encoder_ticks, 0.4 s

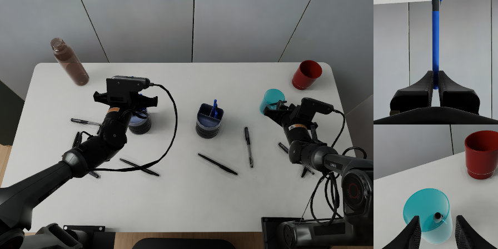R joints 1 95 -25 10 -36 8, 377 -337 141, 85 -12 -51, -26 -95 -20, 34. L joints -33 87 -47 -67 -29 54, 406 129 255, 92 -12 -37, 13 99 1, 6. Camera 11 -8 863, 40 -1 -92, -3 -100 0
2057,3128,1767,2158,1644,2137,34,1669,3040,1512,1280,1719,2660,6

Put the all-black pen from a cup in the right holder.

2056,3181,1737,2152,1608,2138,30,1723,3088,1480,1383,1762,2574,0
